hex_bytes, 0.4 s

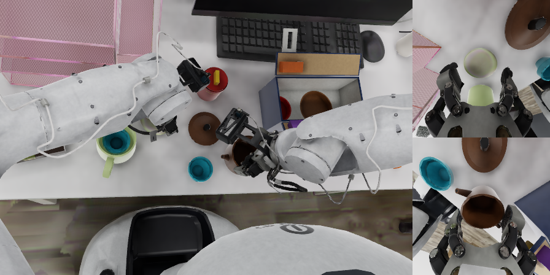R 291 790 144, -17 98 12, 58 0 81, 91. L 87 816 231, 13 99 11, 61 0 -79, 88. Camera 851, 23 95 22, 97 -24 0

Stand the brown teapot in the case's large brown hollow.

80080080080080080095B8117FF772800800800444
